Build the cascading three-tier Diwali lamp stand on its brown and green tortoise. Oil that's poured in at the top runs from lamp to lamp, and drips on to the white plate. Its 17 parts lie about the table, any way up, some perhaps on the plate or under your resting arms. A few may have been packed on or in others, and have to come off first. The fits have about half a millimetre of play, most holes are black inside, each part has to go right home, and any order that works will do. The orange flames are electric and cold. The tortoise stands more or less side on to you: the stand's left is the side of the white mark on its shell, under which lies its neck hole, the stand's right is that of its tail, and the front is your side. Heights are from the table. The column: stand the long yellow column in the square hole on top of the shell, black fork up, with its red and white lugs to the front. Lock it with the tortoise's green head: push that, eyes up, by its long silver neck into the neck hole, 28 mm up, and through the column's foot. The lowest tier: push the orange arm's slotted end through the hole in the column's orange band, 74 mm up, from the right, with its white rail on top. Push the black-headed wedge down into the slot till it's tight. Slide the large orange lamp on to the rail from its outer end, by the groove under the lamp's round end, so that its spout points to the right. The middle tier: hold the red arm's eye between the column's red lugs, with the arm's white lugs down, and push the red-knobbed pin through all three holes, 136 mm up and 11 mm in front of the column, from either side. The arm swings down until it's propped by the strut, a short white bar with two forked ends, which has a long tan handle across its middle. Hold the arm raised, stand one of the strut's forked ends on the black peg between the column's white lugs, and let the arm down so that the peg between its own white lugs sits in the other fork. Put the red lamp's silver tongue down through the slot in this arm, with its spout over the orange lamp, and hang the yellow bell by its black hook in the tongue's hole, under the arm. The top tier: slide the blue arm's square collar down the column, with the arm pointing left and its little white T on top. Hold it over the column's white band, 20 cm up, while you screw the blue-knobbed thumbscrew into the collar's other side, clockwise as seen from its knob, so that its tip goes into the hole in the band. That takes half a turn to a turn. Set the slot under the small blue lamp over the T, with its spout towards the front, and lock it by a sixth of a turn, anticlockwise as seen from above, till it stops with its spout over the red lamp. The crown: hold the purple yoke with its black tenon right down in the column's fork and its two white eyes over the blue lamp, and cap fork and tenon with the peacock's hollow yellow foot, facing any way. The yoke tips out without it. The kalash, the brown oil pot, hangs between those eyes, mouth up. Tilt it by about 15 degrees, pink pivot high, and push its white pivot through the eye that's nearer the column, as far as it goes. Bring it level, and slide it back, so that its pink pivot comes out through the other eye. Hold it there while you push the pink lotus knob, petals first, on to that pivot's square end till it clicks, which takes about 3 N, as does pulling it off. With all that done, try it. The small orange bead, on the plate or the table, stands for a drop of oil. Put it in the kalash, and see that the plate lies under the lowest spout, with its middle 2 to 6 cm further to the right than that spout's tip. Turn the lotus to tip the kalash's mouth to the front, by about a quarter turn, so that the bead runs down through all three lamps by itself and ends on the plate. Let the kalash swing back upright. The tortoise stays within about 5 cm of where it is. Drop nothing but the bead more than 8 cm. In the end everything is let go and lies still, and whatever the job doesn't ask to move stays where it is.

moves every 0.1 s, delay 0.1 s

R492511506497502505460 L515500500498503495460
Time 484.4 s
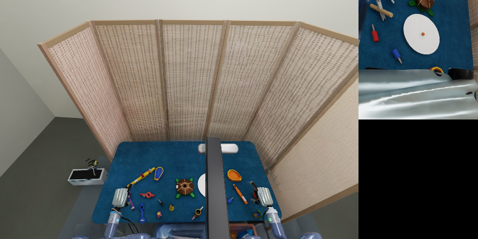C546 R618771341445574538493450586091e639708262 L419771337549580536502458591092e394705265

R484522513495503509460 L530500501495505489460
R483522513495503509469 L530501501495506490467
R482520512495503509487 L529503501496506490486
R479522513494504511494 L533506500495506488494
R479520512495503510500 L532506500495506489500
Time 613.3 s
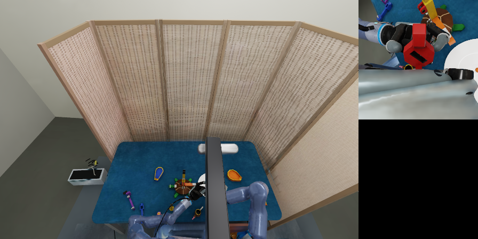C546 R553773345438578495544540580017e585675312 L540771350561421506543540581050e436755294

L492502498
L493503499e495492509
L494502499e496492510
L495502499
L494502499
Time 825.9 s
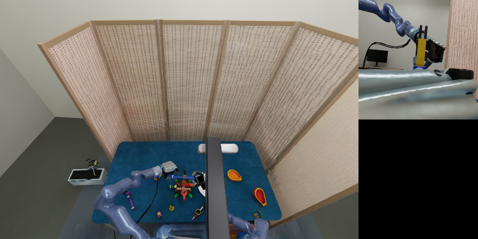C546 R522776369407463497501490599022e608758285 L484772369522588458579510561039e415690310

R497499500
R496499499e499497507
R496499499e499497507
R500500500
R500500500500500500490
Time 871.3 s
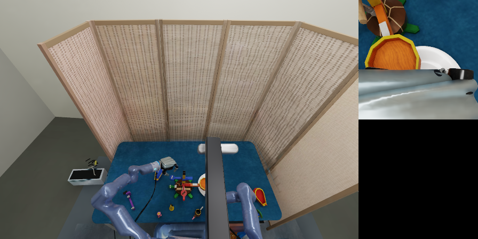C546 R557802377445583512538512592003e588717321 L483760371522588458579510561043e417680309

R496500500499501501500
R496500499
R495499500
R495500500
R495500500
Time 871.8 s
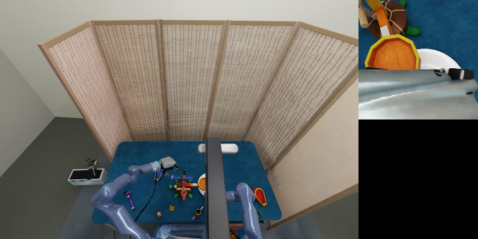C546 R556802377444582512539514591003e588717321 L483760371522588458579510561043e417680309

R495500499
R495500499
R496500499
R496500500
R496500500
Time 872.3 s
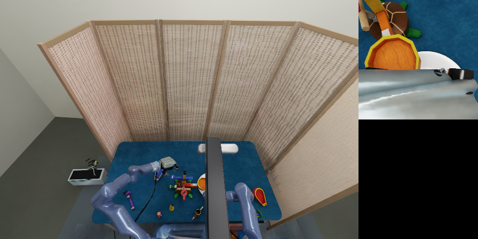C546 R554802377444582512539514591003e586718321 L483760371522588458579510561043e417680309

R496500500
R494499500
R493499500
R493500499
R494500500
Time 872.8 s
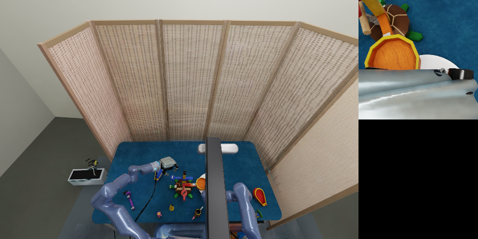C546 R551802377444582512539514591003e584718322 L483760371522588458579510561043e417680309

R493500500
R493499500
R492500499
R493500500
R493500500
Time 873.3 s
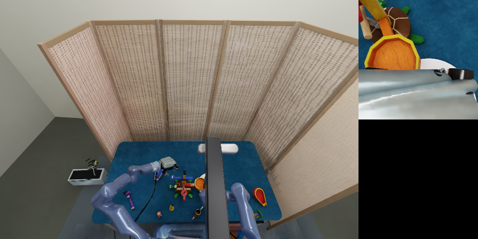C546 R548802377444582512539514591003e581719322 L483760371522588458579510561043e417680309

R493499500
R500500500
R500500500
hold
hold
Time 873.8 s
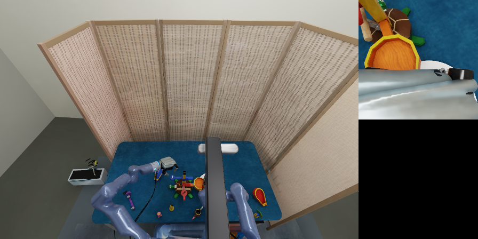C546 R547802377444582512539514591003e580719322 L483760371522588458579510561043e417680309

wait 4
R498500499
R496499497
R493499498
R492500499
R493500500
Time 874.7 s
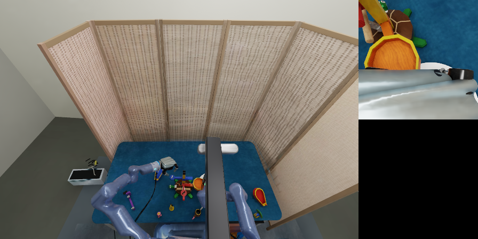C546 R545802376444582512539514591003e578719322 L483760371522588458579510561043e417680309

R493500500
R493500500
R493500500
R493500500
R492500500
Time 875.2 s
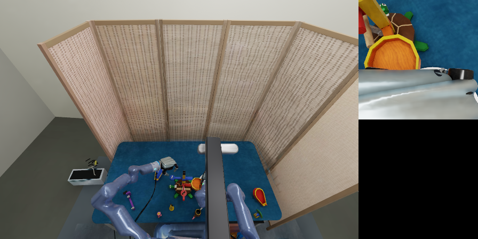C546 R542802377444582512539514591003e576720322 L483760371522588458579510561043e417680309

R495500499
R497500499
R497500500
R496500500
R496500500
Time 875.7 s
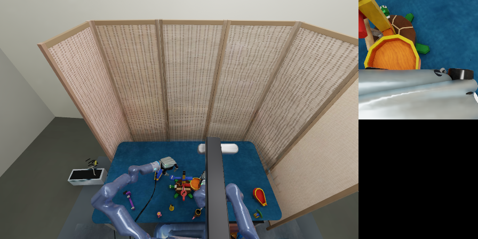C546 R540802376444582512539513591003e573720322 L483760371522588458579510561043e417680309

R497500500
hold
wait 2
R498500500
R497500500
R496500499
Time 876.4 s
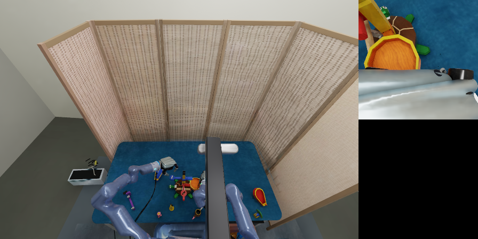C546 R539802377444582512539513591003e573720322 L483760371522588458579510561043e417680309

R495500499
R500500500
R500500500500500500500
hold
hold
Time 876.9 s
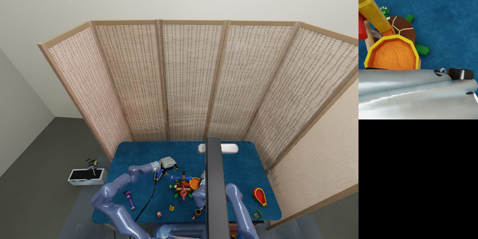C546 R539802377445582512539513591003e572720322 L483760371522588458579510561043e417680309

hold
hold
R500500500500500500517
R500500500500500500517
R500500500500500500511
hold
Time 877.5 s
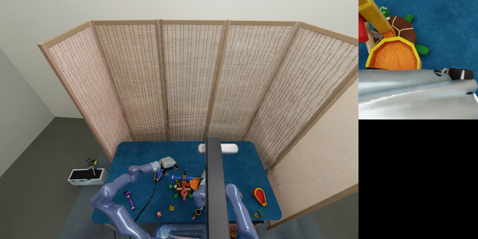C546 R539802377445583512540513591012e572720322 L483760371522588458579510561043e417680309

hold
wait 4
R501494499
R502488498
R507476499
R511469498
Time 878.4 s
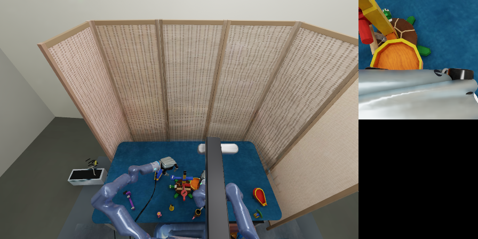C546 R539798376444582512539514591012e574718322 L483760371522588458579510561043e417680309

R522472501502504501514
R531480502504507502514
R536485503504508501508
R537491502503507500500
R539496501503507500500
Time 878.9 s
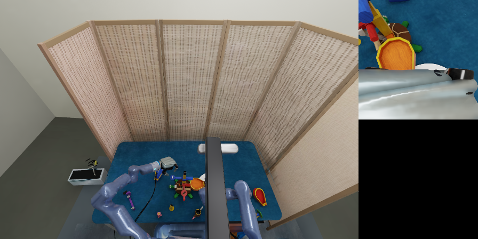C546 R551787376444580520546510588023e583711322 L483760371522588458579510561043e417680309

R540499499503507500500
R526498500503504500500
R526501498502504500500
R532504496502505500500
R540506495502506499500
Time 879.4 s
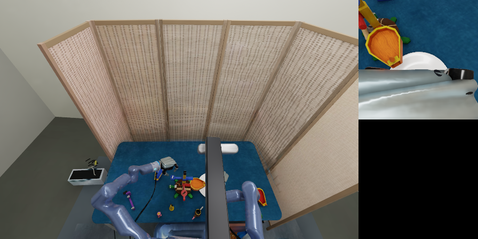C546 R566787376445578529554507584023e593710320 L483760371522588458579510561043e417680309

R526503497501504499500
R526504495501503499500
R531506493501504499500
R539508490501505498500
R524504494501503499500
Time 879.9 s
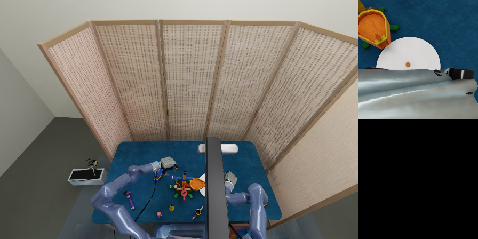C546 R581790373448578535560504580023e601712317 L483760371522588458579510561043e417680309

R525505493501503498500
R530506491502503498500
R538509487501504498500
R525505492500503499500
R523505491500502499500
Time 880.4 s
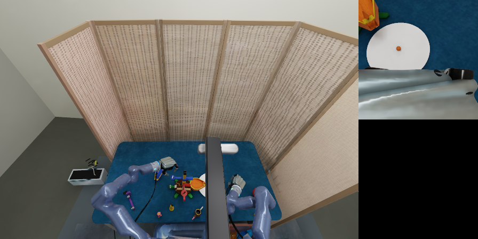C546 R595792369452578539564501577023e609713313 L483760371522588458579510561043e417680309

R527507488501503498500
R536509484500504497500
R523505490
R523504490501502499500
R527505487501503499500
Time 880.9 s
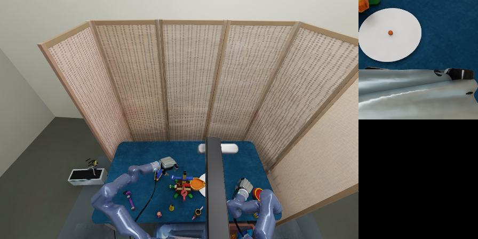C546 R608795364455579542567499574023e615714309 L483760371522588458579510561043e417680309

R536507482500504497500
R522505488
R521505487500502498500
R526505484500502498500
R534507480500503497500
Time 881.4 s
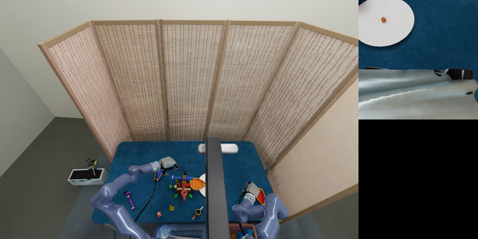C546 R620798358459580545571496571023e621715303 L483760371522588458579510561043e417680309

R522505487500502498500
R521505486500502497500
R526505483500502496500
R533507477499503495500
R522504486500502497500
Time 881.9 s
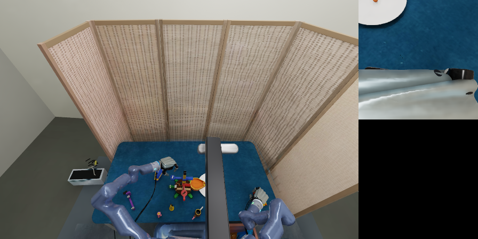C546 R633801350465581546573492568023e626717298 L483760371522588458579510561043e417680309

R520506486500501496500
R522507484500501495500
R523508481499502495500
R519506485500501496500
R512504491
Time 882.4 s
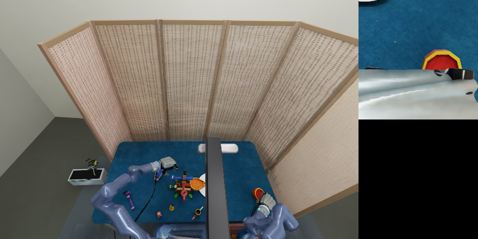C546 R644804342472584547574487566023e628720293 L483760371522588458579510561043e417680309

R509506493499501498500
R507508495499501498500
R507509494499500498500
R506507495500500498500
R505506496
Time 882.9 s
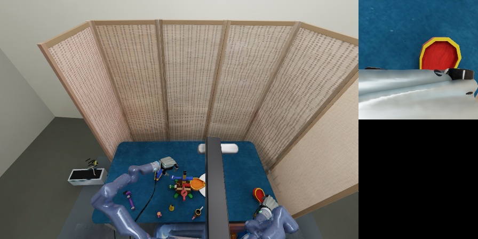C546 R648807340475585547574485566023e629723291 L483760371522588458579510561043e417680309

R505506496500501498500
R506505496
R505505496499500498500
R504503497
R501502498
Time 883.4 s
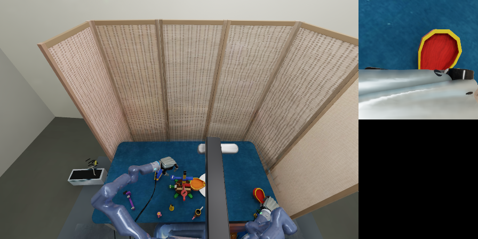C546 R650809338478585547574483565023e628726291 L483760371522588458579510561043e417680309

hold
hold
hold
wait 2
R499506503499501500500
R497513507498501500500
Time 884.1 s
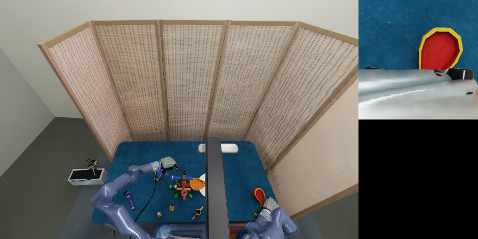C546 R651810338479586547574483565023e628727291 L483760371522588458579510561044e417680309

R495515509497501500500
R495515509497501500500
R496512508
R496509506
R499506505500501500486
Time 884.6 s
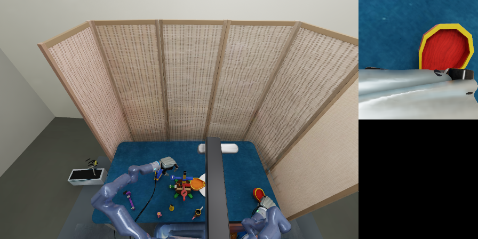C546 R649817341480588543575485565023e625731293 L483760371522588458579510561044e417680309

R501505505500500500486
R502504504501500500489
R502504503
R500503501
hold
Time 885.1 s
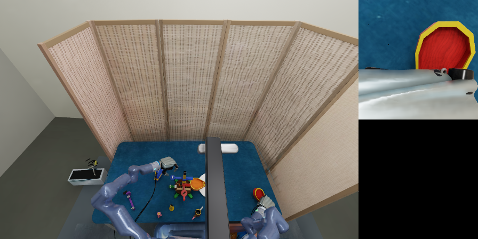C546 R650819343480588544575485564007e624733293 L483760371522588458579510561044e417680309

R500500501500500501495
R500500501500500501495
hold
hold
hold
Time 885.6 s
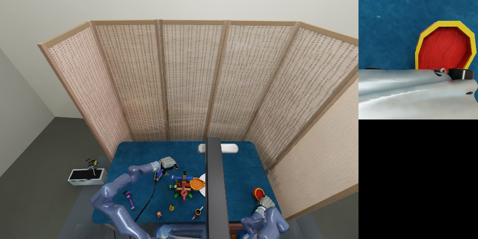C546 R650820343480588543575485565003e624733293 L483760371522588458579510561044e417680309

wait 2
R500494500
R500489500
R501481501
R502476501
R502483502
R502493501
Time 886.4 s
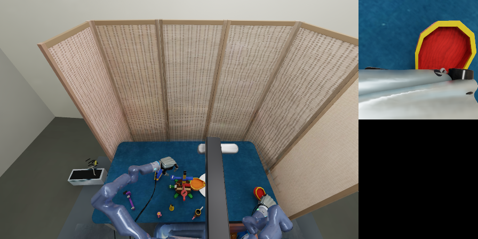C546 R649814343478587543575487565003e626728294 L483760371522588458579510561044e417680309

hold
hold
hold
R490482511500495497500
R479465521499489496500
R475454529501487495500
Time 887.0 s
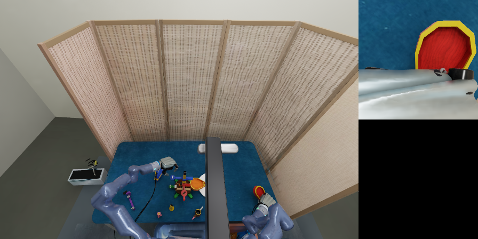C546 R646808345478588541572486568003e626723295 L483760371522588458579510561044e417680309

R475455528500487495500
R471457526500486495500
R469458525500485495500
R466460523500484495500
R464461522500483495500
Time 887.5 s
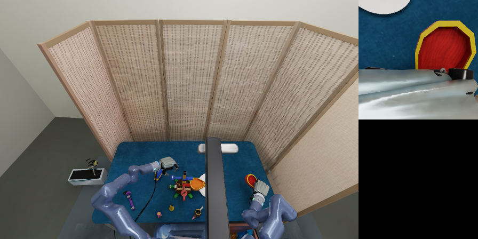C546 R632787358477591535551481584003e623706301 L483760371522588458579510561044e417680309

R460464520500482495500
R458466518500482494500
R461474514499484495500
R466479512499486496500
R472484510499487496500
